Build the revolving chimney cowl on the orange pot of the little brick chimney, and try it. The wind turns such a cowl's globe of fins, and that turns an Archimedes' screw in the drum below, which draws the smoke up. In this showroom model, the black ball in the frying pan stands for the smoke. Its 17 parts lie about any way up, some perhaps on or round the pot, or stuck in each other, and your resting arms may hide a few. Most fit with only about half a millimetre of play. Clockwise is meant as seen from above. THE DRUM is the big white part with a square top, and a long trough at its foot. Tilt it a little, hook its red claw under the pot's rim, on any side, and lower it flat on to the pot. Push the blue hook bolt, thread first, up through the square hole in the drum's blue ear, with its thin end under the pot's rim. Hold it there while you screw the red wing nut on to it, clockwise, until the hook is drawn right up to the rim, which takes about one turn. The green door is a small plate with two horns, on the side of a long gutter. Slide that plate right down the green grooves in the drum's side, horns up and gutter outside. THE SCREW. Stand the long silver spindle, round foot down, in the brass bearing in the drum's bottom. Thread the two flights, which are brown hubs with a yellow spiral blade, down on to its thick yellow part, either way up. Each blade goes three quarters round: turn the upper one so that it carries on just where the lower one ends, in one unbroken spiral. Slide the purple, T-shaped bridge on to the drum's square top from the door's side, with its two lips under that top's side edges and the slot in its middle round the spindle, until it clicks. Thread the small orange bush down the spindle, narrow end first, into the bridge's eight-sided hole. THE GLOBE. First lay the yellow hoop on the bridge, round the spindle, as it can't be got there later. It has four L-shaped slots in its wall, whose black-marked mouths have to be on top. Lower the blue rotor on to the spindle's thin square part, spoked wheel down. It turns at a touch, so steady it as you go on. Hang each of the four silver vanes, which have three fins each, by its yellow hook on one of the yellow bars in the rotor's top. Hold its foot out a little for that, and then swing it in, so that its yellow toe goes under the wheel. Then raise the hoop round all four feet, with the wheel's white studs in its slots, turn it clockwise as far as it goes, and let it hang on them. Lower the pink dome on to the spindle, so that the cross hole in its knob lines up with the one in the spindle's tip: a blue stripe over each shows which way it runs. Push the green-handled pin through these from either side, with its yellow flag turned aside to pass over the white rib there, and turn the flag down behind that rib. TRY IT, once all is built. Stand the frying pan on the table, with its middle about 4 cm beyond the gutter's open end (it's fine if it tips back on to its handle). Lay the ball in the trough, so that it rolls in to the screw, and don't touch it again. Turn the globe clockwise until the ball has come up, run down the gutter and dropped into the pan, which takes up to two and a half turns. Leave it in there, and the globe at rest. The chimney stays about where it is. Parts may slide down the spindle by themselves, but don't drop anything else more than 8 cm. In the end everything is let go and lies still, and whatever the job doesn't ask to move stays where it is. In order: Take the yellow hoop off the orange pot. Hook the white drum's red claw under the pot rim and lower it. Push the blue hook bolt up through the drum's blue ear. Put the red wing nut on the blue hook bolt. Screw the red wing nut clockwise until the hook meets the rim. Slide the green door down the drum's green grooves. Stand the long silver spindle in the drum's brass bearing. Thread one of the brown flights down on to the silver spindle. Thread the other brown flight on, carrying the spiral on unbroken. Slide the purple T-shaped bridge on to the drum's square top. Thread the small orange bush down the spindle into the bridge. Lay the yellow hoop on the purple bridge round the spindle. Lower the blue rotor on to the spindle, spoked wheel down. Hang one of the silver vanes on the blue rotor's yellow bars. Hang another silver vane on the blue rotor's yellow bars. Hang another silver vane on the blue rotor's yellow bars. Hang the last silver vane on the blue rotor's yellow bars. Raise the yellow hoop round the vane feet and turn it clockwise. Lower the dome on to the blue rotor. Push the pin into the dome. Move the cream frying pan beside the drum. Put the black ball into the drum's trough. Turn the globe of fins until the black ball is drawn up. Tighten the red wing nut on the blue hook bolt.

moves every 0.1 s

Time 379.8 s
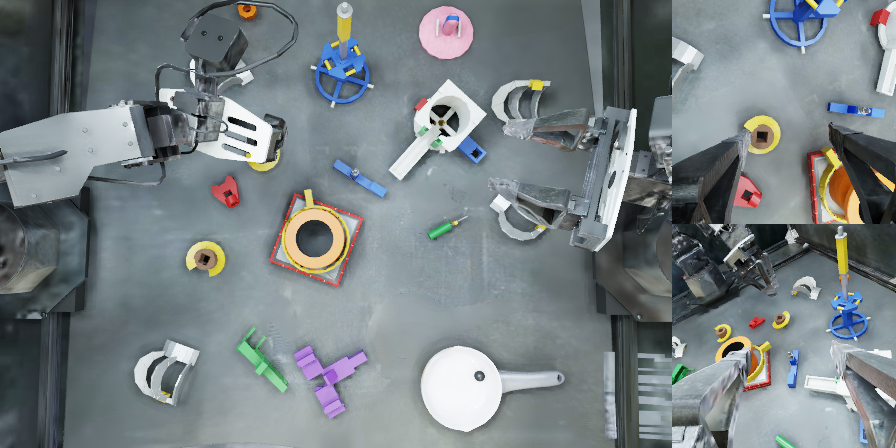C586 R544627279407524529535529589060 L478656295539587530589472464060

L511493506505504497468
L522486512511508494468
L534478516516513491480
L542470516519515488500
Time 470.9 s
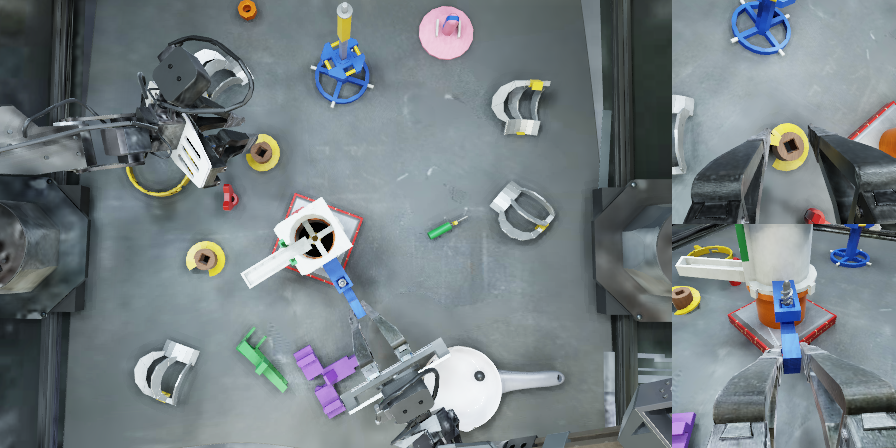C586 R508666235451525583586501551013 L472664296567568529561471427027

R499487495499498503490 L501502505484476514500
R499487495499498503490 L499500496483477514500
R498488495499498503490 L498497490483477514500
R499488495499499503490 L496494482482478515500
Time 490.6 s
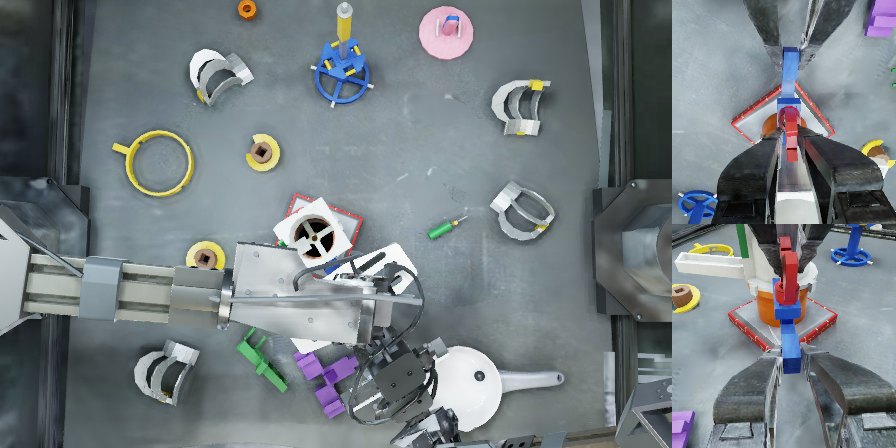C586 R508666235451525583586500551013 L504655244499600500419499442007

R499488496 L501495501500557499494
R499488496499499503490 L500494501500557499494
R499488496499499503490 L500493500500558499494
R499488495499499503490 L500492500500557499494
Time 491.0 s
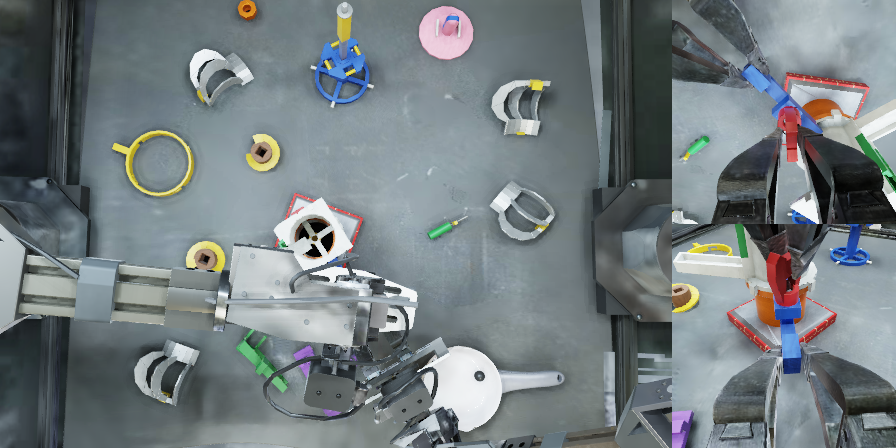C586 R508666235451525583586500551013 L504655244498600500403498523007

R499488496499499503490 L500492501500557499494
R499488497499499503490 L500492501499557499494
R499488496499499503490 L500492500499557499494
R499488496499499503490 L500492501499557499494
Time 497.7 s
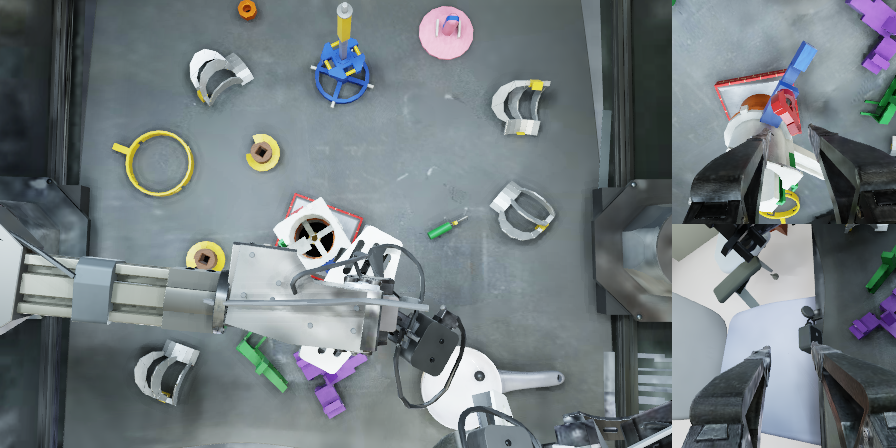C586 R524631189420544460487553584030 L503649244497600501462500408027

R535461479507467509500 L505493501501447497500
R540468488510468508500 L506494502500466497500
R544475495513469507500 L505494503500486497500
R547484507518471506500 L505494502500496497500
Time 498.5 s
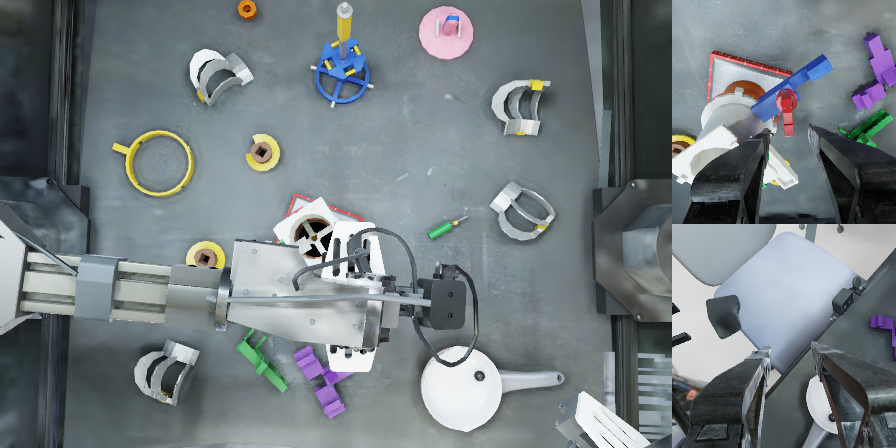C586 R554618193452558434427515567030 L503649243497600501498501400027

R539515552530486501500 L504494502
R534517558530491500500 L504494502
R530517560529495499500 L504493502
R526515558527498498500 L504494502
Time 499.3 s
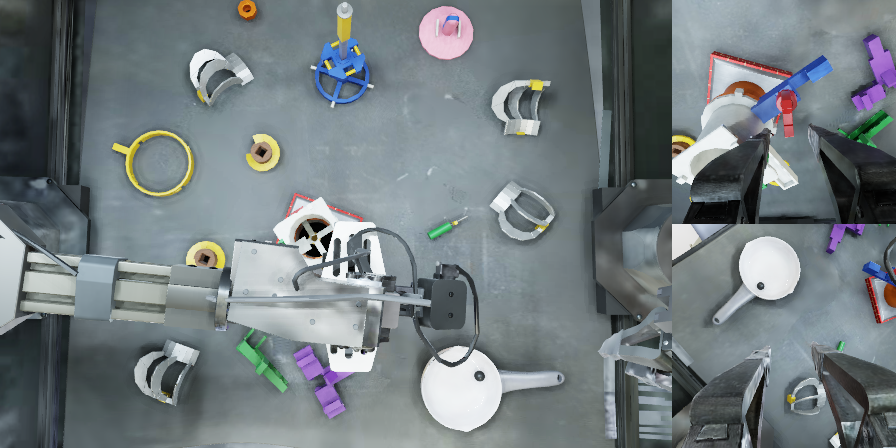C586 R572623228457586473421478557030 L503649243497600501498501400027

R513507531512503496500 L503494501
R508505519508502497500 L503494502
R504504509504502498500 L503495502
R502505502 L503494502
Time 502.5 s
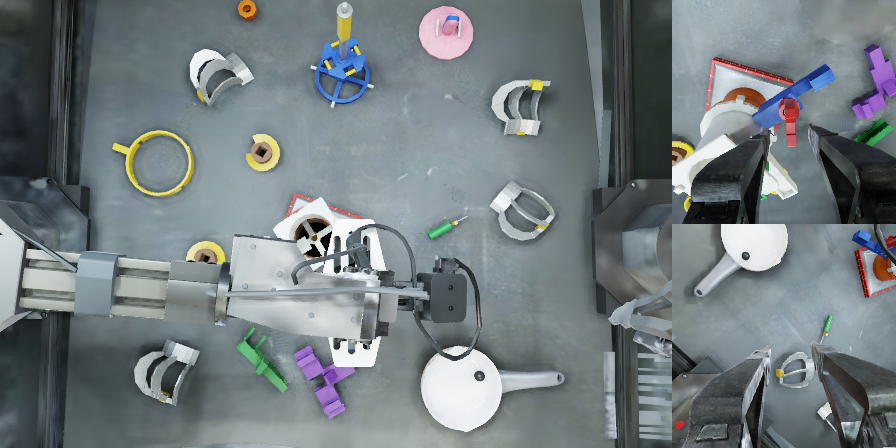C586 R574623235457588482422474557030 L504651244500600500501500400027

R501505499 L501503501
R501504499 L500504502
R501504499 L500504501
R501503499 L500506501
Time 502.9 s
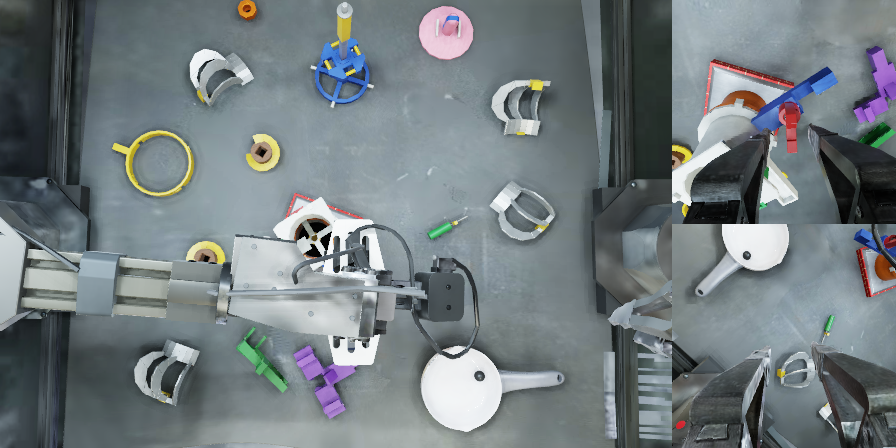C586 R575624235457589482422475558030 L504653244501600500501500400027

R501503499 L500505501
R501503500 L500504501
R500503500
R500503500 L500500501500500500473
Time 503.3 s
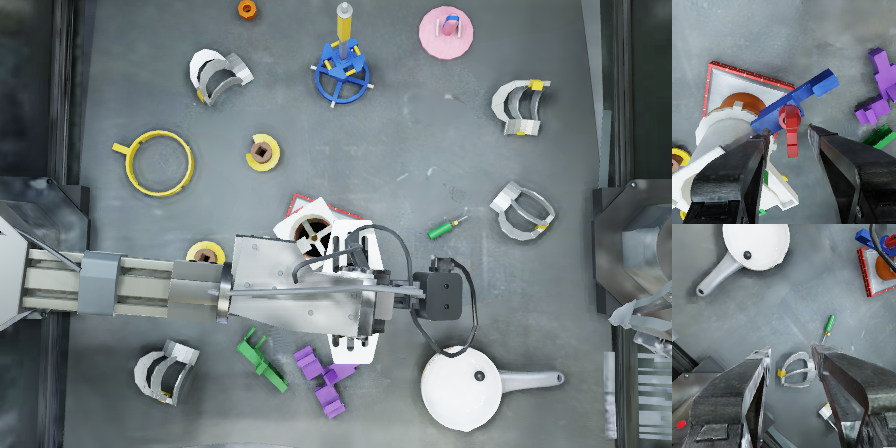C586 R575624235458589482422475558030 L504654244501600500501500400021

R501503499 L500499501500500500473
R500503500 L500499501500500500486
R500503500 L501499501500500500494
R501503500 L501499501500500500494
R500503500 L501499501500500500494
R501503500
R500503500 L502499501
hold
R500502499
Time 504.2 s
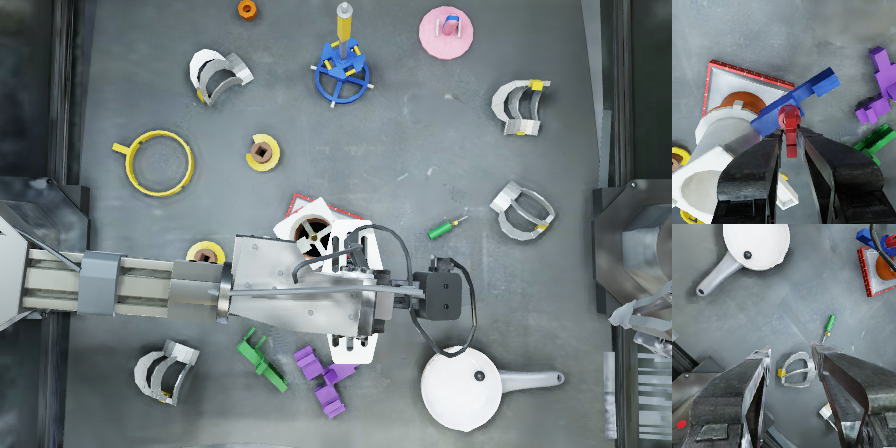C586 R575624235458589482422475558030 L504654244500600500501500400007

R500503499
R500503500 L502499501
R500502500 L502499501
R500502500
R500503499
R500502500
R500503500
R500503500
R500503500
R500503500
R501503500
R500502500
R500503500
R500503500
R500502499
R501503500
R500502500
R500502500
R500503500
R500503500
R500502500
R500503500 L500500498500511499494
R500503500 L500500497500523500494
R500502500 L499501497500529500494
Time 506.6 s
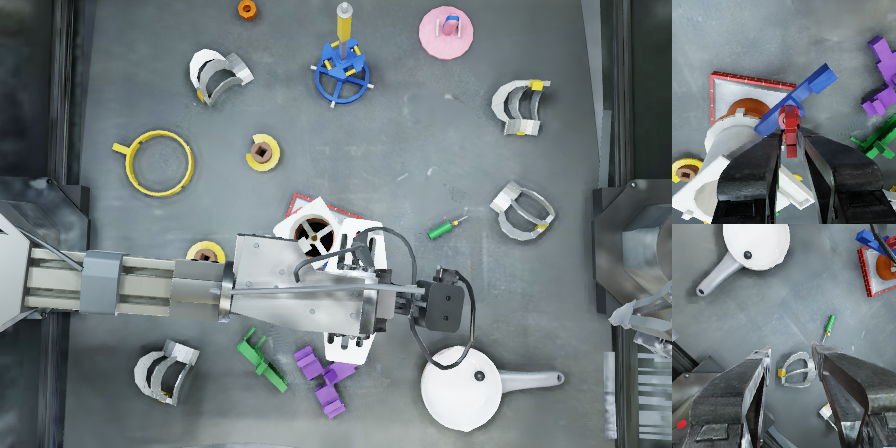C586 R575624235458589482422475558030 L505654244501600500483500401007

L498501496500530500494
R500502500 L498501497501531500494
R500503500 L498499496501531500494
R500502499 L497499496500531500494
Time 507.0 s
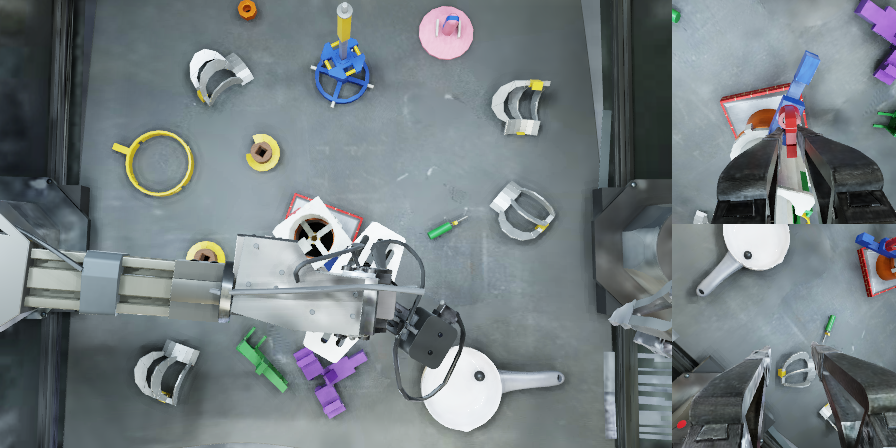C586 R575624235458589482422475558030 L505654245501600500447500415007

R500503500 L496498496500531500494
R500503500 L496498496500530500494
R500502500 L496498495501530500494
L497498495500530500494
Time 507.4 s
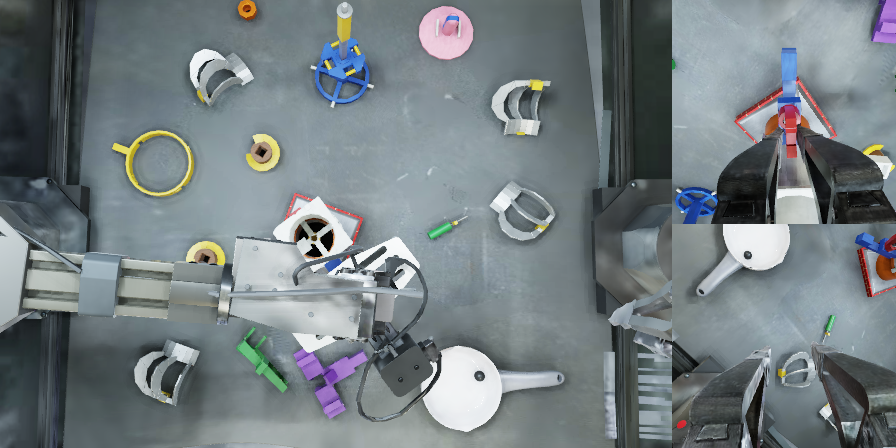C586 R575624235458589482422475558030 L505654245501600499419501442007

R500502500 L496498496500531500494
R500503500 L496499496500531500494
R500502500 L495499495500531500494
R500502500 L495499495500530500494
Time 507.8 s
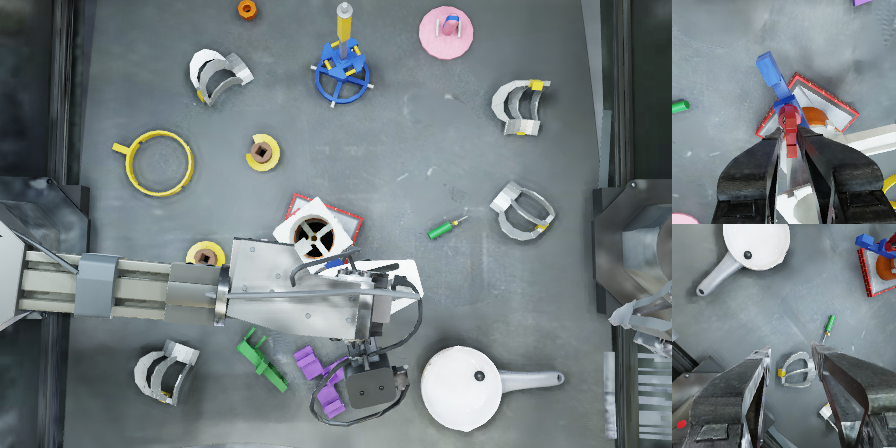C586 R575624235458589482422475558030 L505654245501600499402501478007

R500503500 L496499495500530500494
R500502500 L495499496500530500494
R500502499 L496499496500531500494
R500503500 L500500500500500500494
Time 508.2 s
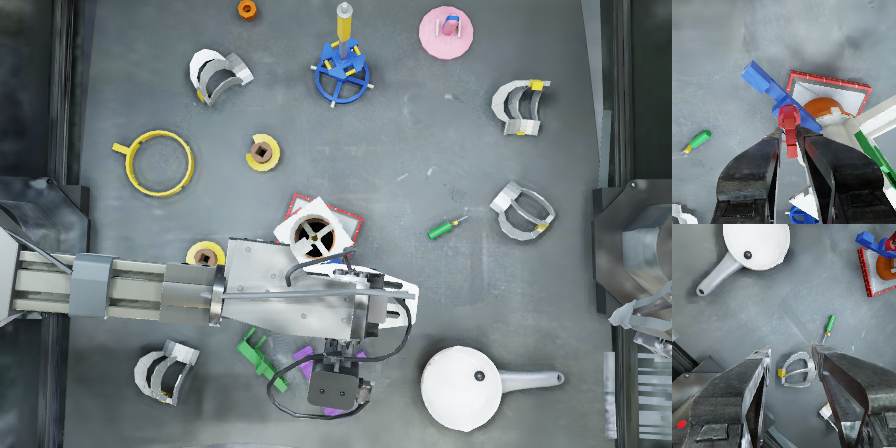C586 R575624235458589482422475558030 L505654244501600499401501510007

R500503500 L500500500500500500494
R500502500
R500502500 L499500499500504500494
R500503500
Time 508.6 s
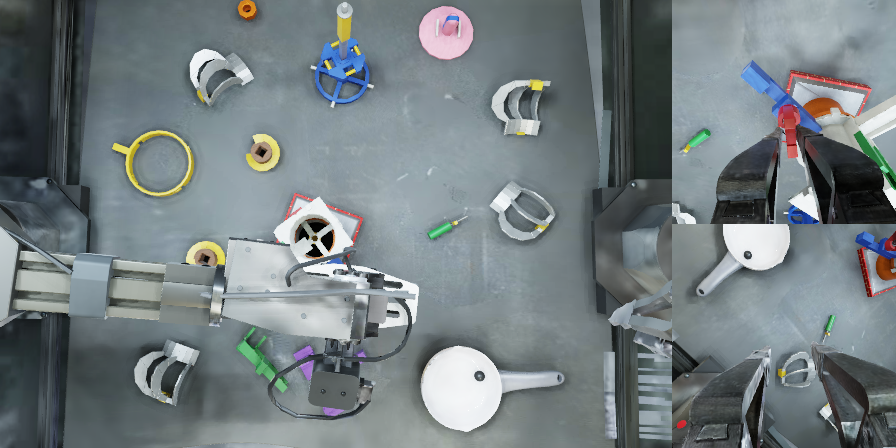C586 R575624235458589482422475558030 L505654244501600499400501509007

R500503500
R500502499 L500500500500501500518
R500502500 L499500499500501500518
R500502500 L499501499500500500513
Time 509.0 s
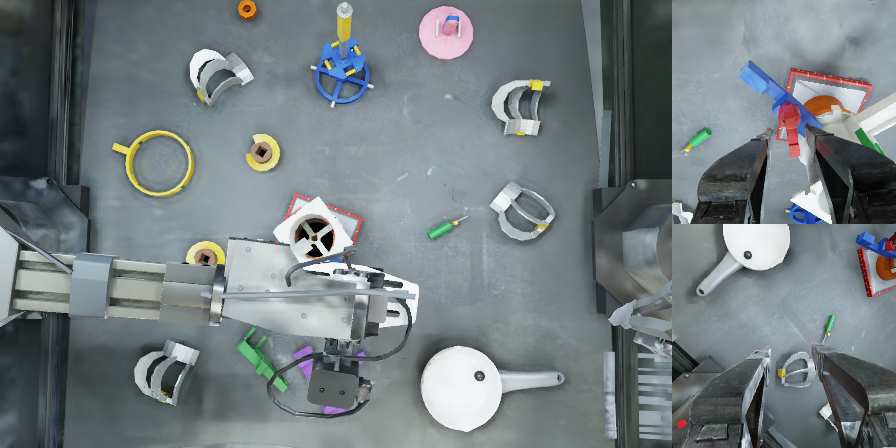C586 R575624235458589482422475558030 L505654245501600500401501511022

R500503500
L499500498
R500503500
R500502500 L498500498
R500503500 L499490497499499500500
R500503500 L499480495499497500500
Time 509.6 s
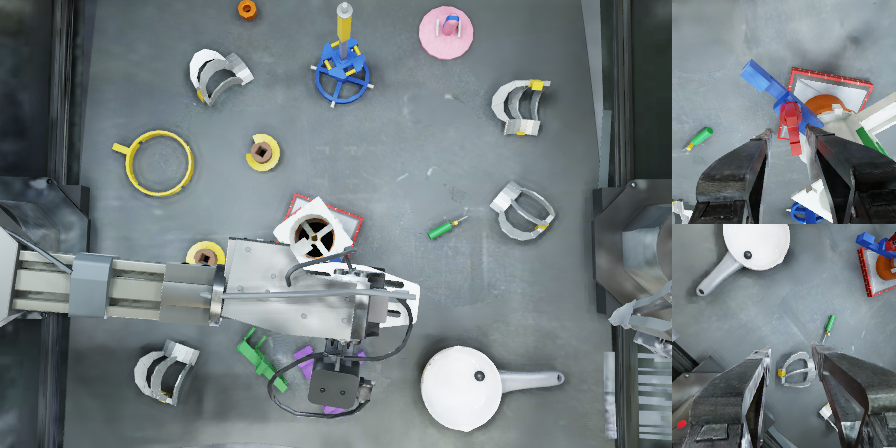C586 R575624235458589482422475558030 L505654245501600500401501511023

R500503500 L498473493499493501500
R500502500 L496469491498489501500
R500502500 L493468487497482501500
R500503500 L491469485497478501500
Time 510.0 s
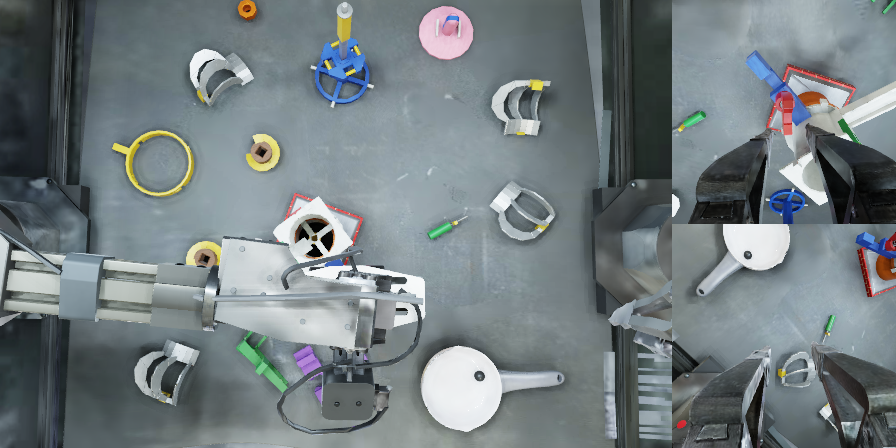C586 R575624235458589482422475558030 L504645244498600499400498493023

R500502500 L489470482498474501500
R500503500 L488472480498472502500
R500502500 L487476478498470503500
R500502500 L487480478498469503500
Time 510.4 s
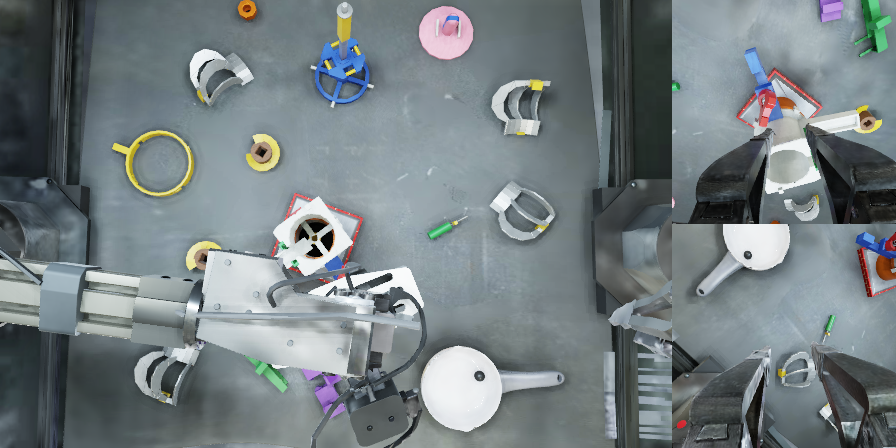C586 R575624235458589482422475558030 L501639240495600497410494457023

R500502500 L486488478498469503500
R500502500 L486494478499469503500
R500502500 L485500478499469504500
R500502500 L484505478499469505500
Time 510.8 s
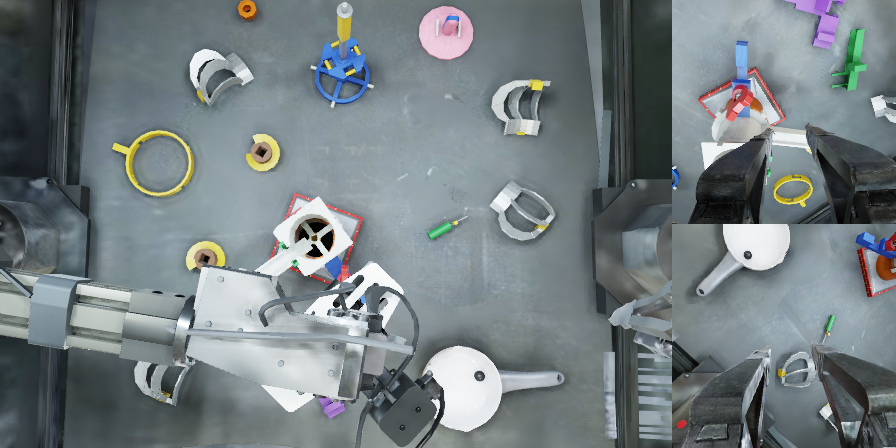C586 R575624235458589482422475558030 L497638235492600494435490424023

R500503500 L484508479500469505500
R500503500 L484509480501469505500
R500502499 L485509479501470505500
R500502500 L484509479501470505500
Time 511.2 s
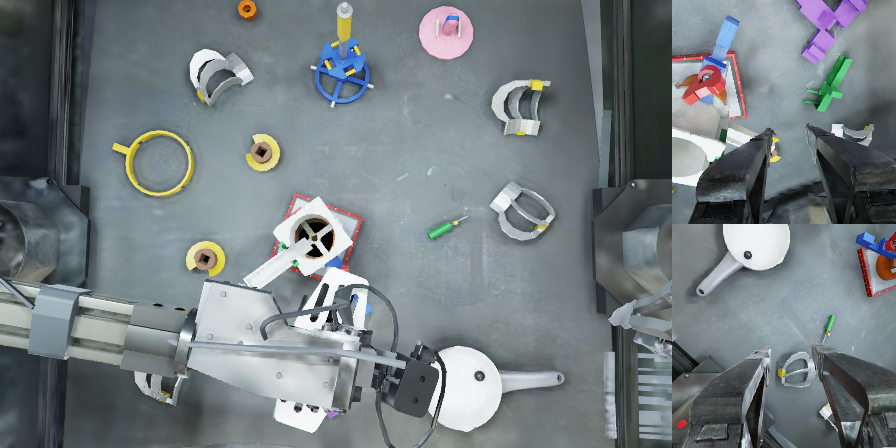C586 R575624235458589482422475558030 L493642230488599493466489406023

R500502500 L484509479501469506500
L484509480502469506500
R500503500 L483509481503469506500
R500502500 L483509481503469506500
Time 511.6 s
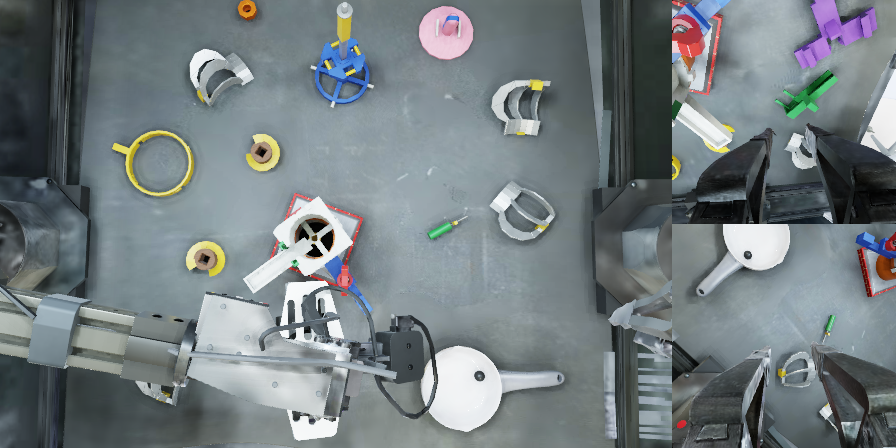C586 R575624235458589482422475558030 L489647225484598490513492401023

R500503500 L483509482503470506500
R500502500 L483509482504470507500
R500502500 L483509482504470507500
R500502500 L483510483504471507500
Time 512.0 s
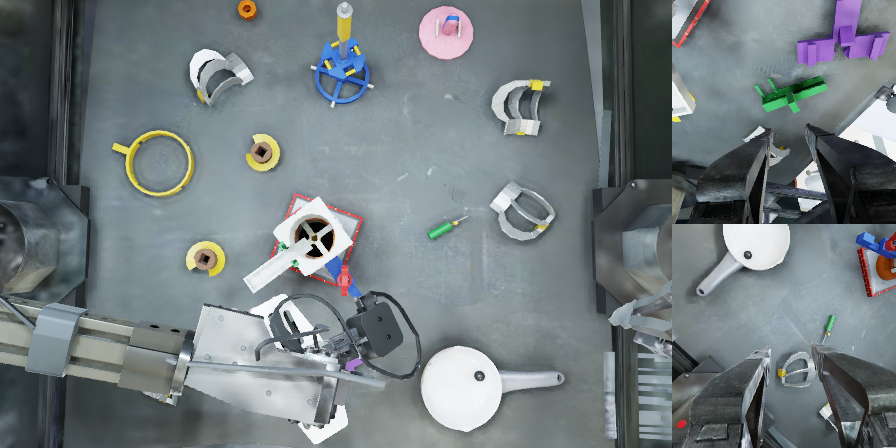C586 R575624235458589482422475558030 L485651221481597488546499411023

R500502500 L483512485504474506500
R500502499 L483512486504477506500
R500503500 L484516487504482505500
L485518489503487504500
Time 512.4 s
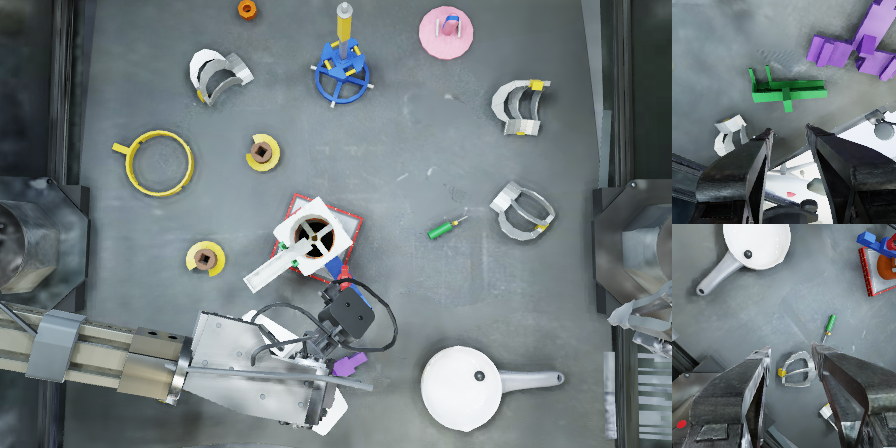C586 R575624235458589482422475557030 L481656217478597487570507429023

L486519490502492503500
L487519492501495503500
L489513494501497503500
L491508495
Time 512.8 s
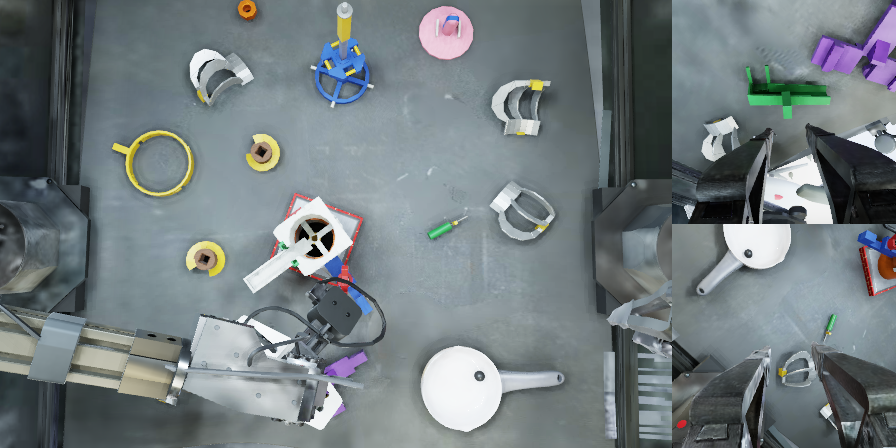C586 R575624235458589482422475557030 L480661215478597487576508435023

L492505496
L493504496
L492504496
L492504496
L492504495
L493504496
L493504496
L493504495
L493504495
L492504496
L493504495
L493504497
L493504496
L493504495
L493504495
L493504496
L493503495
L493504496
L493504496
L493503496
L493504496
L493504496
L492504496
L490511494
L488517492
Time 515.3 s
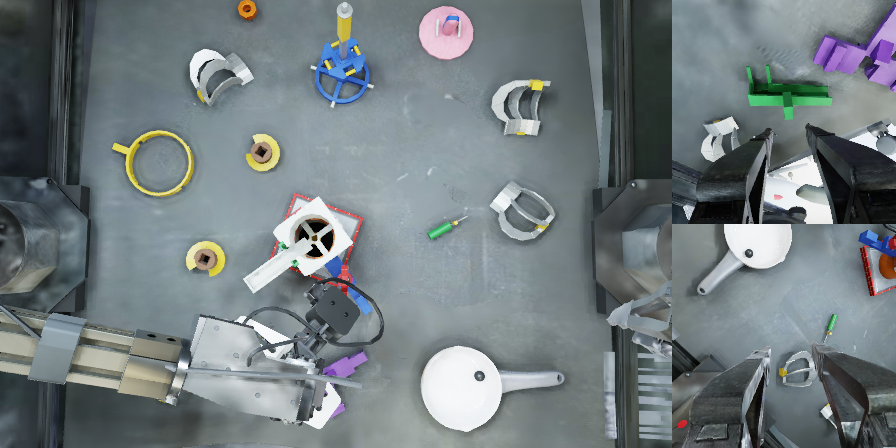C586 R575624234459589482422476557030 L479662215478597487576508435023

L485522491501499503500
L485523491501498503500
L487518493501499503500
L488517494501500503500
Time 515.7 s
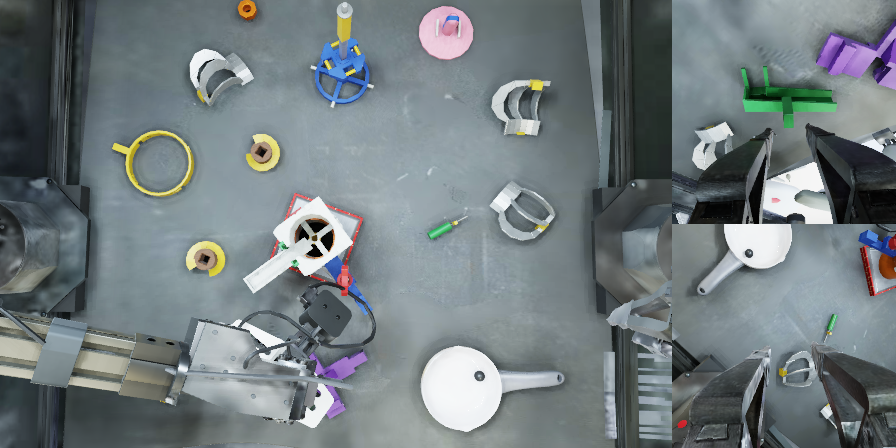C586 R575624234459589482422476557030 L477667213479597486577508436023

L489518495501500503500
L489518495501500503500
L489514495501500503500
L490513495501500503500
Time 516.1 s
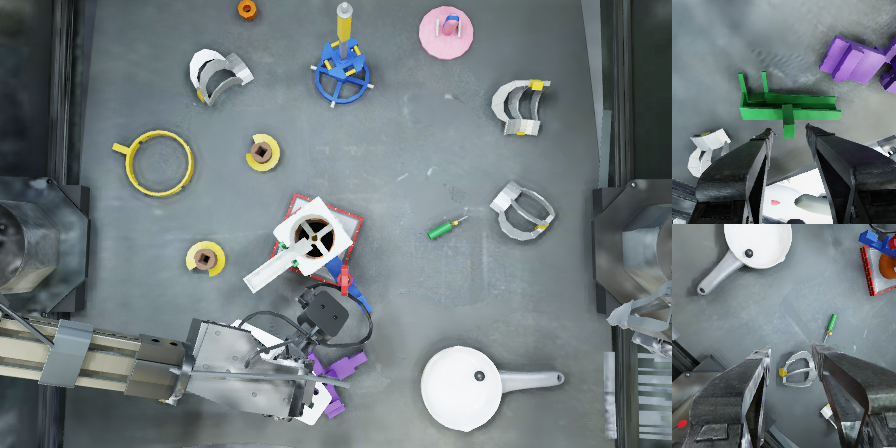C586 R575624234459589482422476557030 L477671213479597487577508436023

L489513496501500503500
L488514496501500503500
L489514496501500503500
L489513495501500503500
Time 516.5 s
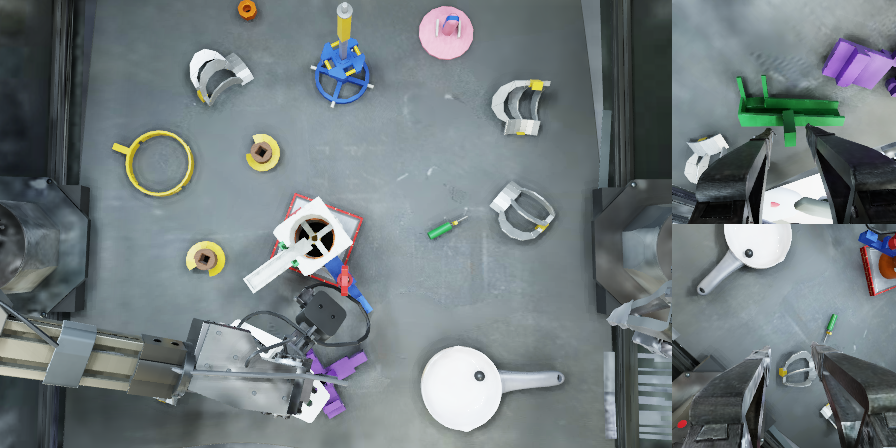C586 R575624234459589482422475557030 L476673213479597487577508437023

L490510496501500503500
L491508497501500503500
L490507497501500503477
L490507497501500504477
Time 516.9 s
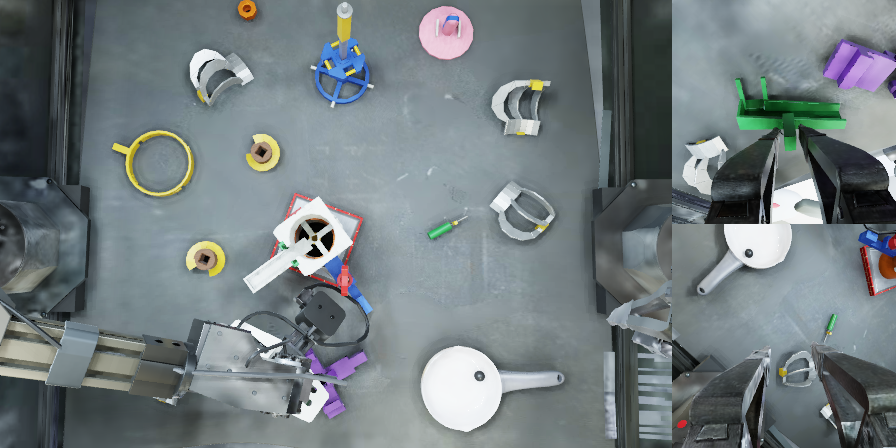C586 R575624234459589482422475557030 L476674213479597487577508437010

L490506497501500504489
L490506497501500504493
L492506497501500503493
L492506497501500503493
L492506497
L492506497
L491506496
L492506497501500503493
L492506497501500503493
L492506497
L491506496
L491506496
L492506497
L492506497
L492506497
L492506497
L492506497
L492506497
L492506497
L492506497
L492506497
L492505497
L492505497
L494494494499502501493
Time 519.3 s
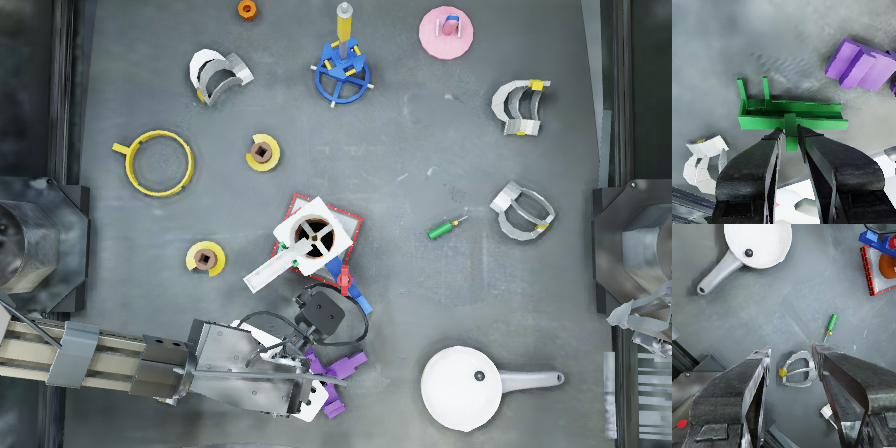C586 R575624234459589482422475557030 L475674212478597487577509437008

L496483491497502498493
L496476487494504495493
L498470484490506490493
L499471479487507485493
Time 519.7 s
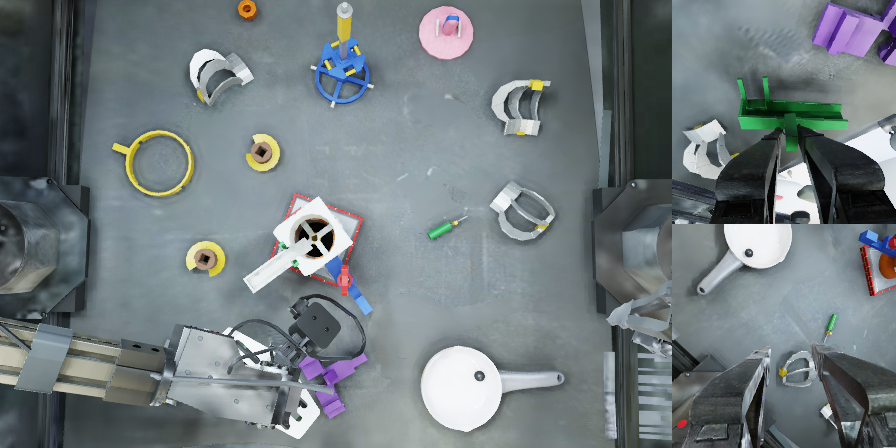C586 R575624234459589482422475557030 L474668208483597480574499432008

L499472473484508481493
L501473471483509477493
L502473471483509474493
L507473473484507471493
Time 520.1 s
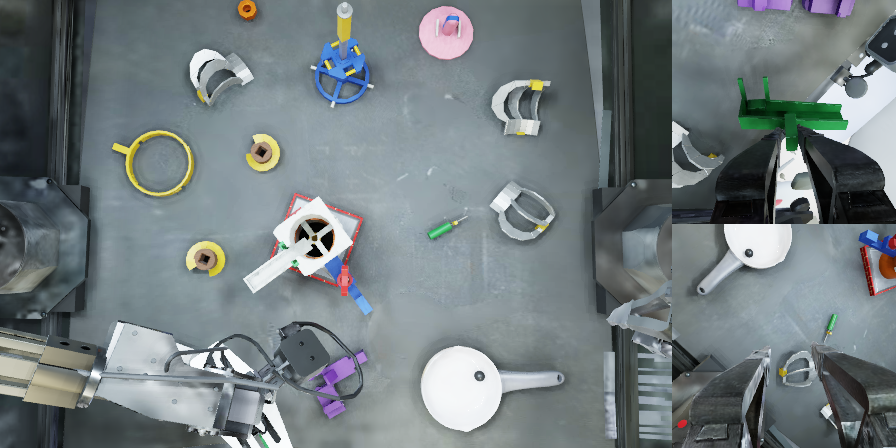C586 R575624234459589482422476557030 L475660199506592462561467428008

L512473475485505469493
L520473478488503468493
L525473480491501467493
L530473487495498467493
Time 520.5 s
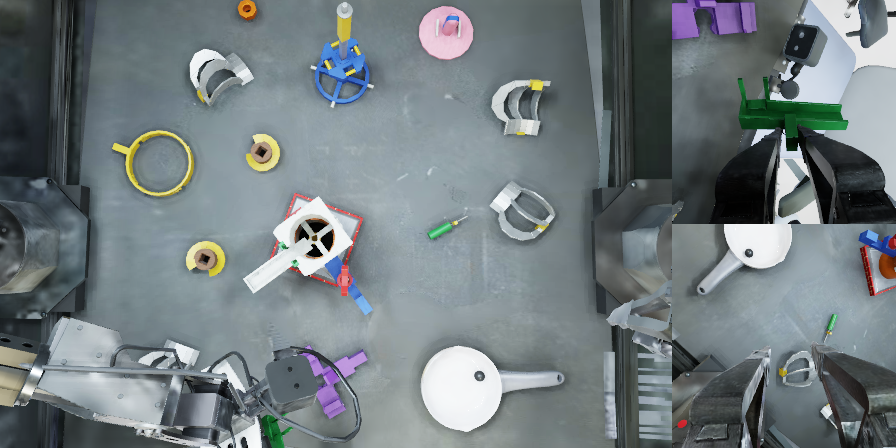C586 R575624234459589482422476557030 L482653192537578450538438431008

L534473492498495466493
L535473501502492467493
L534474508505489468493
L529475519510487470493
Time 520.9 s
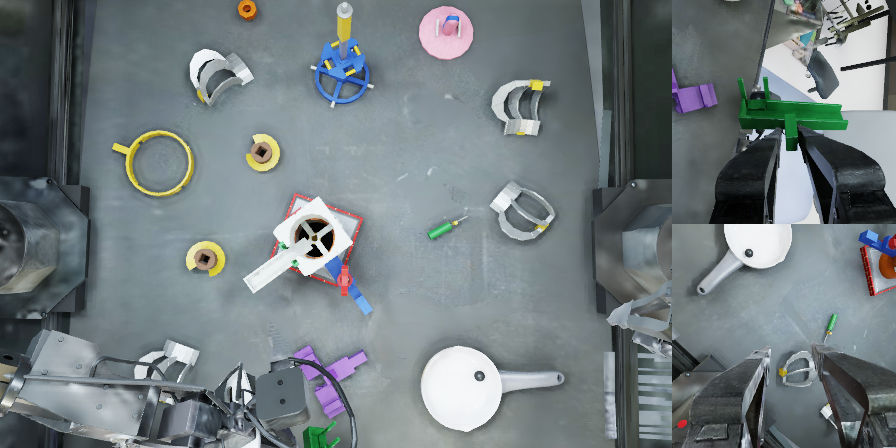C586 R575624234459589482422476557030 L493646191565562456521429433008

L526476527514486472493
L518480537517482477493
L513482544519479480493
L504485548522478484493
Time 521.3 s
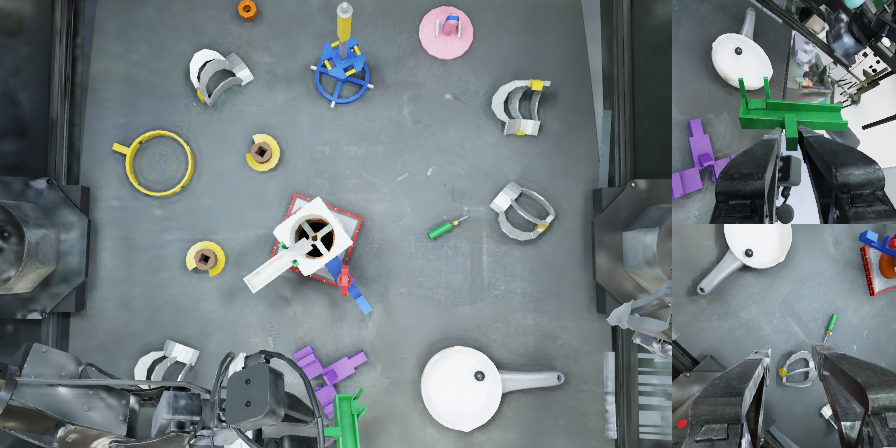C586 R575624234459589482422476557030 L501639204589543485515441420008

L497488550523478488493
L489491552525478492493
L483493554526478495493
L477495552526479499493
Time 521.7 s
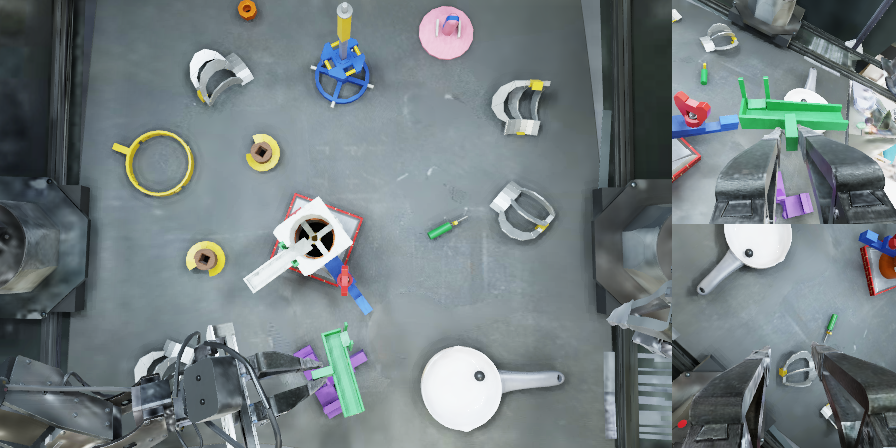C586 R575624234459589482422476557030 L499637220592535517530462412008

L473496550526479502493
L472499543523481504493
L471503538521483505493
L475508529517487505493
